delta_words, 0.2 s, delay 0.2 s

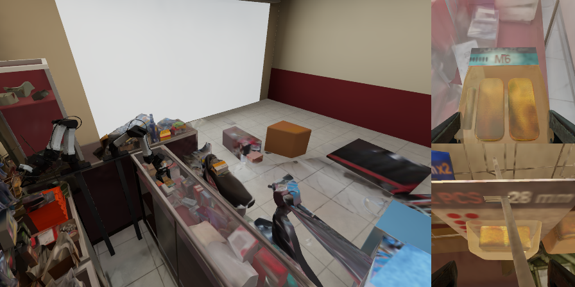R -1260 883 1017, -72 48 -50, -56 1 83, 69. L -396 1072 1266, 58 54 -61, -71 -3 -70, 65. Camera 1142, 0 50 87, 100 0 0

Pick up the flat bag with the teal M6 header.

R down 5 away 6 tipaway 1 cw 1 tipleft 1 open 1 L left 1 down 2 tipleft 1 close 8
